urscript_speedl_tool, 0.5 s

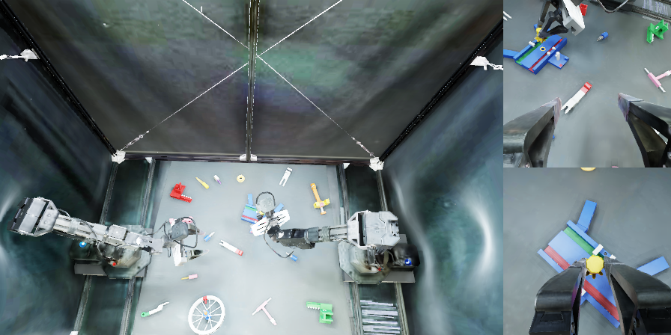R 72 1194 359, -30 70 65, 90 -1 43, 16. L -139 1081 217, 86 49 13, 24 -17 -96, 60. Camera 1269, 2 90 43, 100 -3 0

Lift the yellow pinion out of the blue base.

speedl(in_tool([0.001, -0.023, -0.059, 0.08, -0.40, 0.15]), a=5) # right
rq_move(255) # right
speedl(in_tool([0.000, 0.000, 0.000, 0.00, 0.00, 0.00]), a=5) # left
rq_move(0) # left
